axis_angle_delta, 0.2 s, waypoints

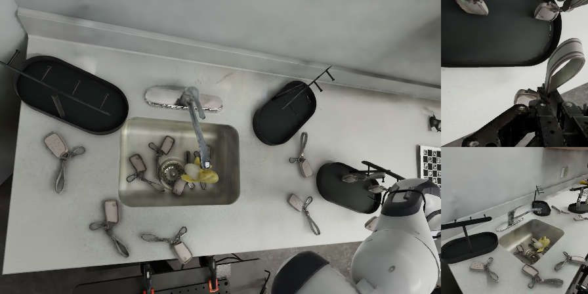R 330 -653 328, 3 -37 -93, -29 -89 35, 9. Camera 441 204 1018, 15 -36 -92, -4 -93 36

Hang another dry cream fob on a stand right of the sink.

position: 2.2 -1.5 -0.8; rotation: -0.35 0.28 0.89 2.3; gripper: 0.0
